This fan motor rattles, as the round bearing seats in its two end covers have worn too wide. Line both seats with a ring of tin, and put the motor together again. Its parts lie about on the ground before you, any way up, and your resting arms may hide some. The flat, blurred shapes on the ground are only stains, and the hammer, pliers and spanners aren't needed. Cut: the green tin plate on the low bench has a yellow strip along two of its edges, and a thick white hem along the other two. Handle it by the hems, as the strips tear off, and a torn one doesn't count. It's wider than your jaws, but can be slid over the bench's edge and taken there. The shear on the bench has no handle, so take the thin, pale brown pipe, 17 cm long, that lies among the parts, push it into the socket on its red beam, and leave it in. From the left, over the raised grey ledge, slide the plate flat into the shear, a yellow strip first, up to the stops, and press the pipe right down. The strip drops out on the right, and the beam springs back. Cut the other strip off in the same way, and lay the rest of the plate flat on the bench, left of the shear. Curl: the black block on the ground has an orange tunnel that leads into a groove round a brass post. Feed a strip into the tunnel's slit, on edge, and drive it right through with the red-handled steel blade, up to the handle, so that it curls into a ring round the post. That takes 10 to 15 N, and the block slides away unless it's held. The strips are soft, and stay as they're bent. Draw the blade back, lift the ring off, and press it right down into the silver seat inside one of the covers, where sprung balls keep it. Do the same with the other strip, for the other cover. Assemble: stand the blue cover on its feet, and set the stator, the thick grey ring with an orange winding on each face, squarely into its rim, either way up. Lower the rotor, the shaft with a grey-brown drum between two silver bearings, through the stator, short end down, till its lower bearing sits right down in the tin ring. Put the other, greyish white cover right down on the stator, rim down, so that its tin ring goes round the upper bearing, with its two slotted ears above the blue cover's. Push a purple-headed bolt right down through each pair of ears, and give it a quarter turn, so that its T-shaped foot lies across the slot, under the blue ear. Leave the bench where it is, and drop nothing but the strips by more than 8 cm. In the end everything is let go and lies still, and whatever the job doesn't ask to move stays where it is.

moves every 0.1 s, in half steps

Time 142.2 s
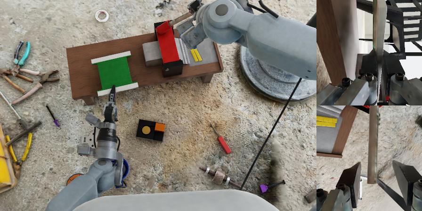C573 R529711387487580559441446560039e608629293 L461756343508498600500400498006e417697212

R496490506 L458548477
R496490506 L473546490
R498490506 L482546499
R498490506 L486526505
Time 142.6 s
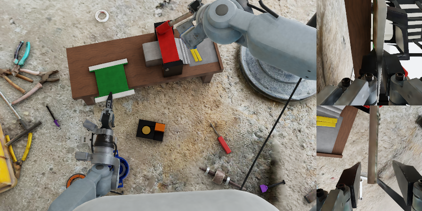C573 R529712387487580559441446560039e608629293 L458764340508498600501400498006e419698212

R496490506e500508498 L486510503
R496490506e500508498 L488502501498496502515
R496492504 L490502503498496502515
R498492506 L490504501500498500512
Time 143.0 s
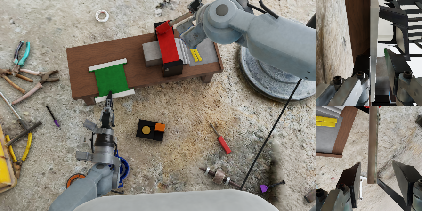C573 R529711387487580559441446560039e608630292 L458764341508498600501400498018e420698213

R496492506 L488508499
R496490506 L488510499
R498490506 L488510501
R498490506 L488510501
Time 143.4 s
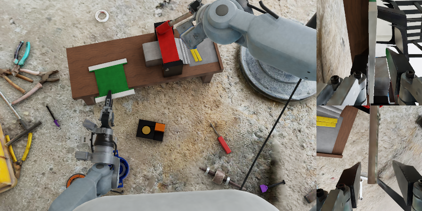C573 R529712387487580559441446560039e608630292 L457763341507497600501400497020e420698213

R496490506 L495508490
R496490506 L498510478
R496490506 L498510470
R496490506 L498510470
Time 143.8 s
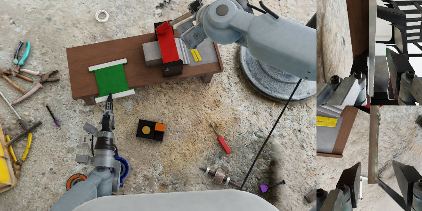C573 R529711387487580559442446560039e608630292 L458764338507497600501400497020e420698211

R496490506 L495508482496498500480
R498492506 L495508492496498500480
R498494504 L494506498498500502489
R500496502 L494504498500500502495
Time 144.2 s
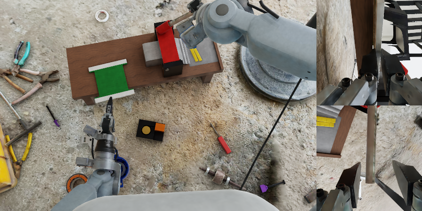C573 R528711388487579560442445560039e608630292 L458764336507498600501400498006e420698209

R500496502 L494504500500500500495e507502492
R500496502 L496504500500498500495
R500496504 L492498499
R500496504 L490492499
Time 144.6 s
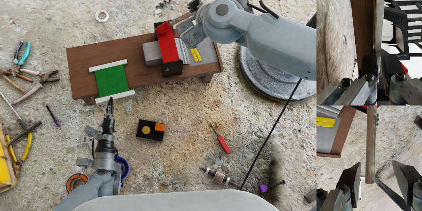C573 R528711388487579560442445560039e608630292 L459764336507498600501400498006e421698208

L489492509
L491494517
Re500512498 L491496517
Re500514498 L491498515
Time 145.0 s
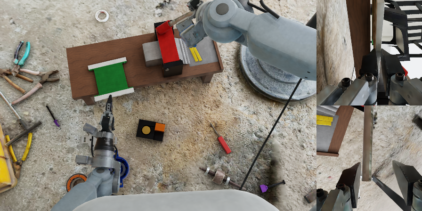C573 R528710388487579560442444559039e608631292 L458764338507498600501400498006e420698209

R500504496 L491500515
R502504496 L491498519
R502504498 L491502515
R500504498 L491508509
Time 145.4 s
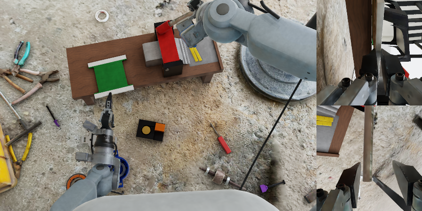C573 R528710388487579560442444559039e609632292 L458764340507498600501400498006e420698211

R500504498 L492506503
R500504498 L492502503
R500504498 L492500503
L492500501
